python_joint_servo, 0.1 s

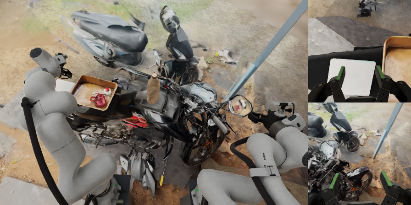R joints -9 -70 -37 -173 -4 159 -38, 354 -495 1199, 85 0 -53, 3 -100 4, 91. L joints 41 42 -12 -78 -2 137 43, 698 703 976, 33 2 -94, -11 -99 -6, 72. Camera -120 23 1950, 54 2 -84, 6 -100 2
right.servo_j([-0.149, -1.215, -0.653, -3.017, -0.068, 2.769, -0.659])
right.gripper.move(0.091)
left.servo_j([0.718, 0.741, -0.211, -1.369, -0.035, 2.394, 0.753])
left.gripper.move(0.072)

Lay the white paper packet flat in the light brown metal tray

left.servo_j([0.746, 0.821, -0.238, -1.233, -0.044, 2.330, 0.850])
